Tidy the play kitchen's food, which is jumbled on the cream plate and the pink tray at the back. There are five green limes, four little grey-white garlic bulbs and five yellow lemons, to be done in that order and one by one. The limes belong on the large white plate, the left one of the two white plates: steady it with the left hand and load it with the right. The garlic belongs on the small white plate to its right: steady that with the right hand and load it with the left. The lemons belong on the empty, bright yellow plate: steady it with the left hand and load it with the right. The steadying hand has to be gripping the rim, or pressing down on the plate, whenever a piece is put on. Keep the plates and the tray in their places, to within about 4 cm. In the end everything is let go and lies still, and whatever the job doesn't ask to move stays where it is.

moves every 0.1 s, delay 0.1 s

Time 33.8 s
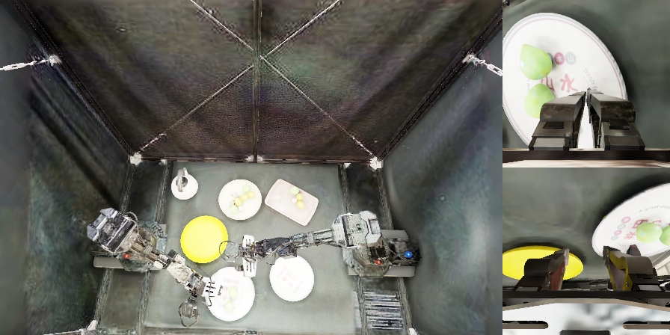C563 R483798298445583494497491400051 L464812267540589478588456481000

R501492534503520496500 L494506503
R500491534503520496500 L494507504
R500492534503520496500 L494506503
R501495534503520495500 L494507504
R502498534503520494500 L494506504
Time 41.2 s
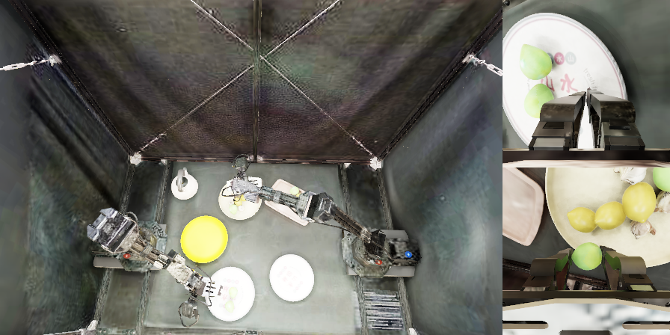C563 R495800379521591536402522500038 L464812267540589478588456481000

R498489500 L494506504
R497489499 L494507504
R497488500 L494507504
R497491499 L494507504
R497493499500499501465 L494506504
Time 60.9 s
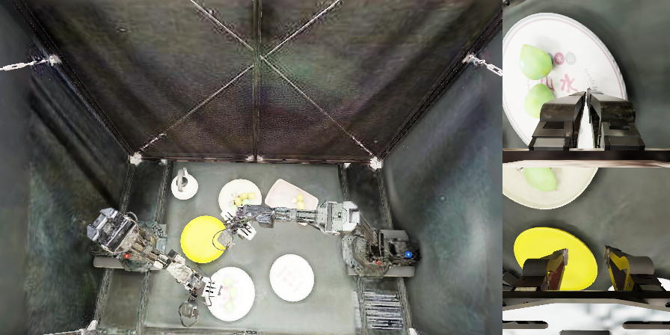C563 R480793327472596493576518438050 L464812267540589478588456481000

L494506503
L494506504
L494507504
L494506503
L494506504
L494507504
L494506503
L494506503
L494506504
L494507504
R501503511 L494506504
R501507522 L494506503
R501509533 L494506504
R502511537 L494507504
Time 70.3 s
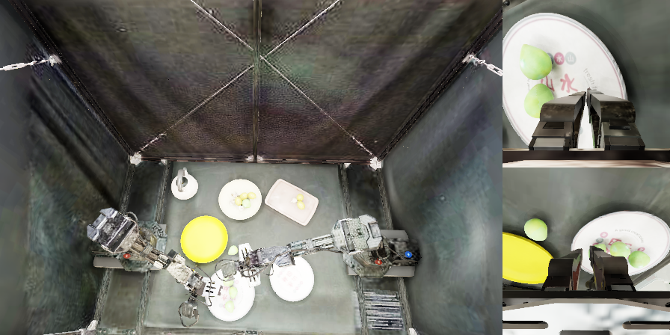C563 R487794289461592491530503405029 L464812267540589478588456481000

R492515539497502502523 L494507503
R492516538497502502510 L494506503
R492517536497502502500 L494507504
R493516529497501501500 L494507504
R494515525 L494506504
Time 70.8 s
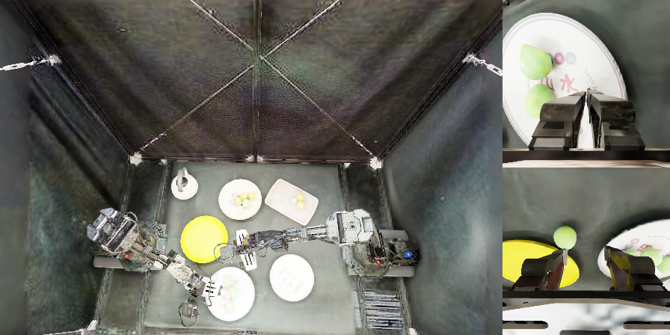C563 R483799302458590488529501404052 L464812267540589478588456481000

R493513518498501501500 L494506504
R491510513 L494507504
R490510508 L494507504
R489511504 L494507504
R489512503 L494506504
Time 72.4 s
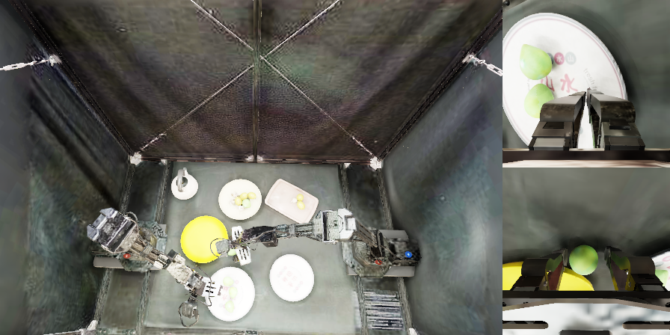C563 R478812308457589487528499404052 L464812267540589478588456481000

R498499501500500501460 L494506504
R499500500500500500460 L494506504
R499499501500500500461 L494507503
R500500501500500500469 L494507504
R501500501500501500469 L494507503
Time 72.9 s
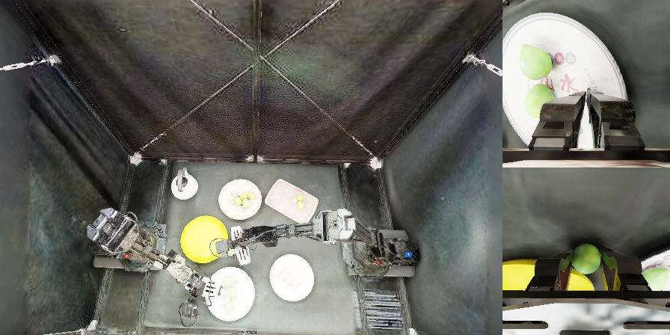C563 R477811308457589487529500404031 L464812267540589478588456481000

R501500501500501500469 L494507503
R504491500 L494506504
R506481500 L494507504
R508466500 L494506503
R510456500 L494506503
R508467500 L494507504
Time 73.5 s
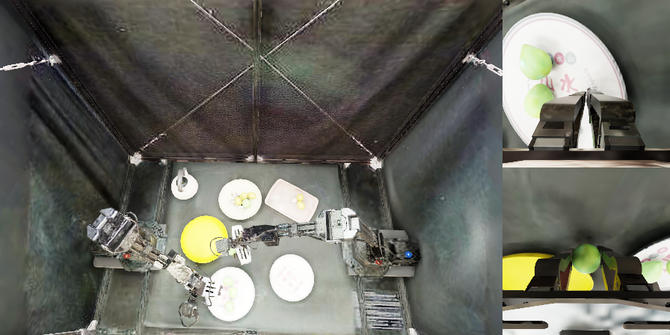C563 R479804308457589487528499404031 L464812267540589478588456481000

R505482500 L494507504
R503493500 L494506503
R503495500 L494506503
R502495500 L494507504
R501495500 L494507504
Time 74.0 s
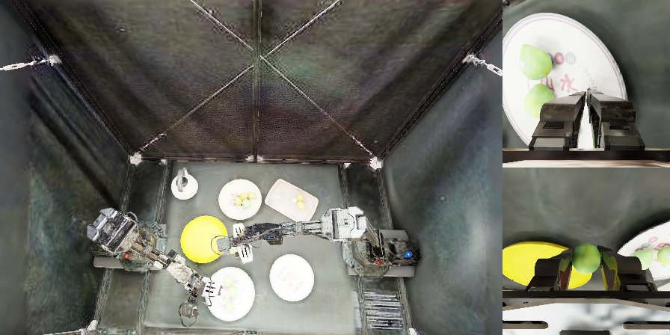C563 R480800308457589487528499404031 L464812267540589478588456481000

R501497500 L494506504
L494507504
L494506503
L494507504
L493507504
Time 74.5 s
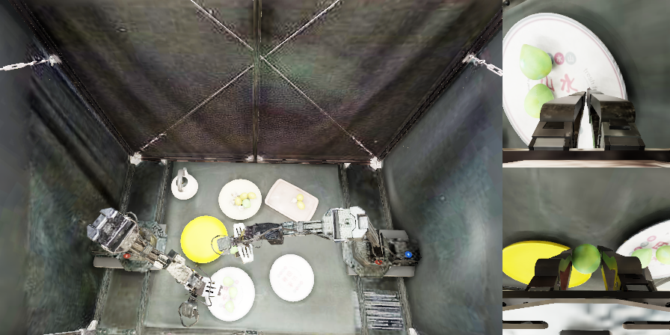C563 R480799308457589487528500404031 L464812267540589478588456481000

L494506504
L494507503
L494507504
R502496488 L494507504
R505493475500501500490 L494506503
R506493463500501501490 L494507504
R506493458500501501490 L494507503
R507496459500501501490 L494506503
R507497461500502501490 L494507504
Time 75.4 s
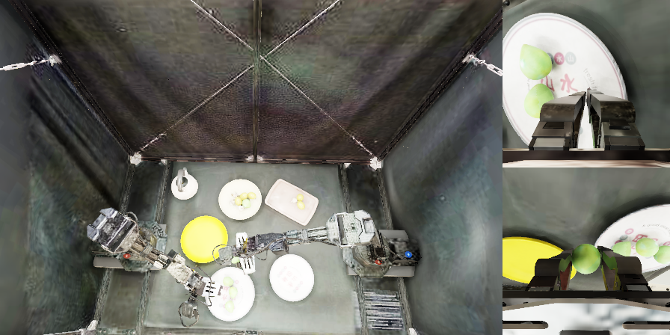C563 R483796294455589488524499403031 L464812267540589478588456481000

R507498461501502501490 L494507504
R508498460501502501490 L494507504
R508499460501502501490 L494507504
R508500460 L494506504
R507503461501501501490 L494506504
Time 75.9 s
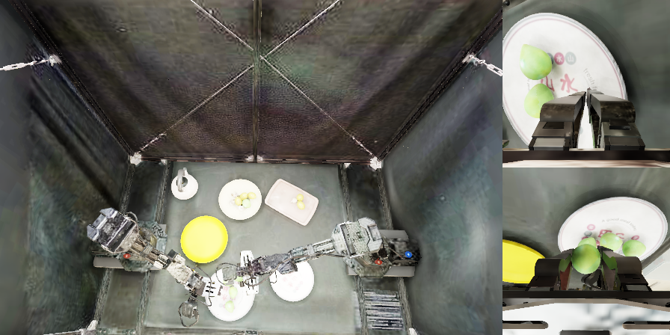C563 R486795277454588490518498402031 L464812267540589478588456481000

R507506461501502501490 L494507504
R505513465 L494507504
R504521471502500500490 L494506504
R501522479 L494507504
R500523487 L494507504
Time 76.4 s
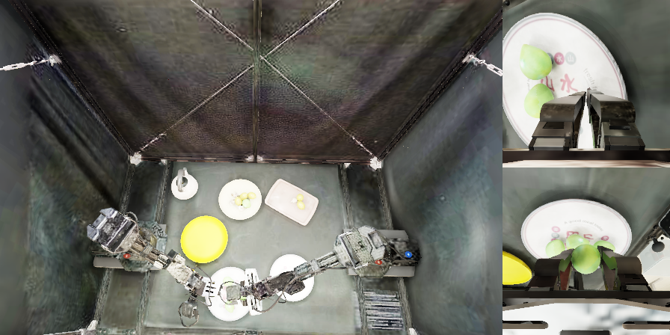C563 R488797265451587492514498401031 L464812267540589478588456481000

R498522492 L494506504
R496521495 L494507504
R497519495 L494507504
R498515495 L494507504
R498513494 L494507504
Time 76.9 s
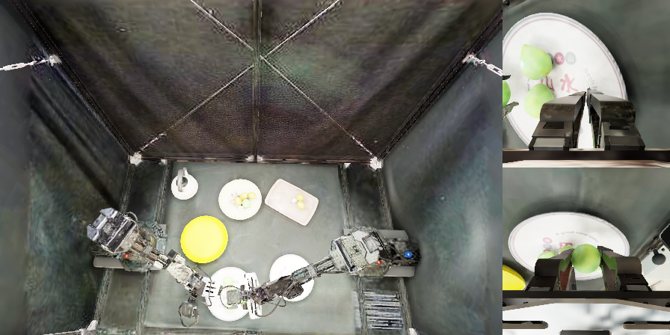C563 R488804263452587492514499401031 L464812267540589478588456481000

R498514495 L494506504
R497515495 L494507504
R497514496 L495506503
R498512495 L494507504
R498509496500499500515 L494507504
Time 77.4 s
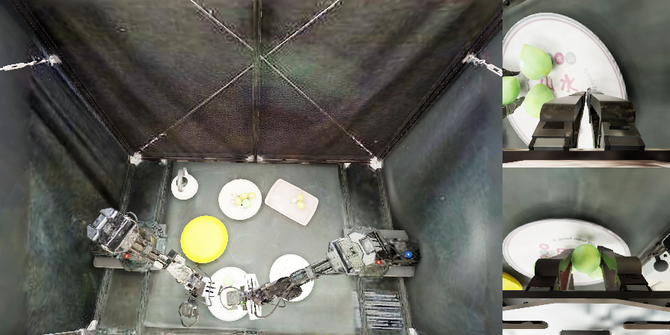C563 R488807262452587492514499401031 L464812267540589478588456481000

R498507496500499500515 L494507504
R498506497500499500512 L494506504
R499507497 L494507504
R499507497 L494507504
R499505498 L494507504
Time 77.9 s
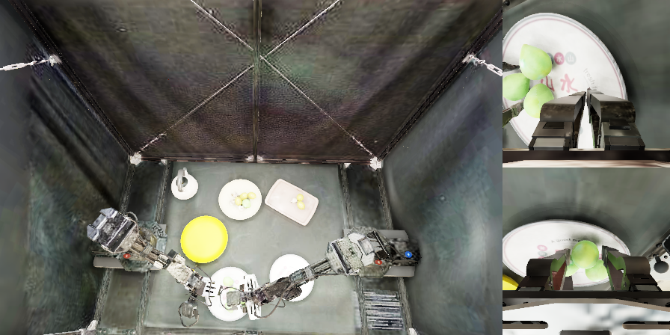C563 R488808262452587492514499401044 L464812267540589478588456481000

R499502498 L494507504
L494506503
L494507504
L494507503
L494506504
L494506503
L494506503
L494507504
L495506504
L494507503
L494506504
L494506504
L494506504
L494507504
L494507503
R502489499 L494506503
R503478500 L494507504
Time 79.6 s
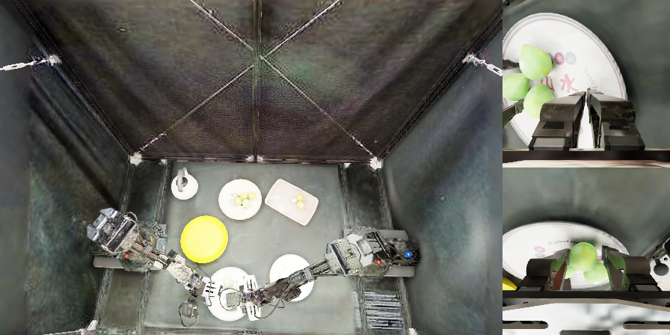C563 R488809261452587492515499401044 L464812267540589478588456481000

R503466505500502499500 L494506504
R503458509499503498500 L494507504
R504463521499505497500 L494507504
R504470532499507496500 L494506503
R503478542499509495500 L495506504
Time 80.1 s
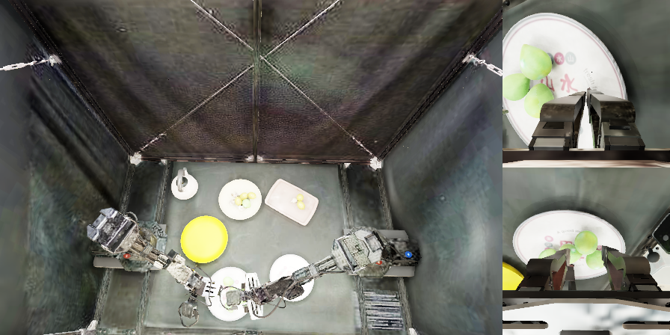C563 R490798265457590494512499401044 L464812267540589478588456481000

R505485545499509493500 L494506504
R506489546499509493500 L494507504
R506490544499509493500 L494507504
R506492545499510492500 L494506503
R505491544499510492500 L494506503
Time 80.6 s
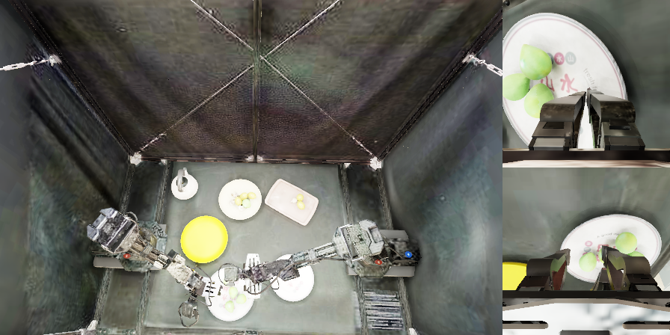C563 R493796283469595498500498400044 L464812267540589478588456481000

R505491544499510492500 L494507503
R505492544499511492505 L494507504
R505494544499511491500 L494506504
R506496543499510491500 L494506504
R507498544500509491500 L494507504
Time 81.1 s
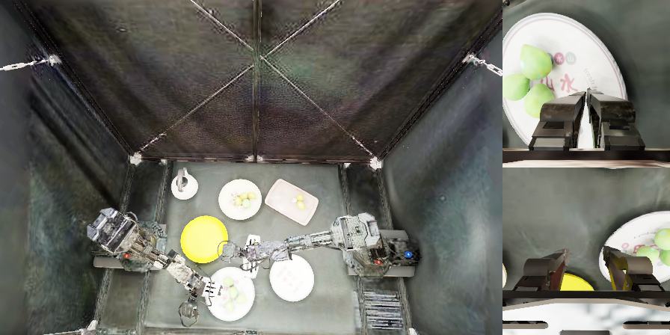C563 R495794300481598501486499401048 L464812267540589478588456481000

R508500544500509490500 L494507503
R508500543499509491500 L494507504
R508500543499509491500 L493507504
R505500530499507494500 L494507504
R505500527500506495500 L494507504
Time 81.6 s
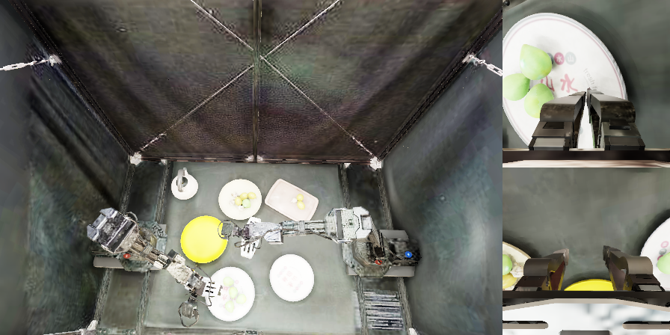C563 R497794316493600503475501403048 L464812267540589478588456481000

R505499525500505495500 L494506504
R505499527500505496500 L494507503
R504500523500504497500 L494507503
R504499520500503498500 L494506504
R503499516500502498500 L494507504
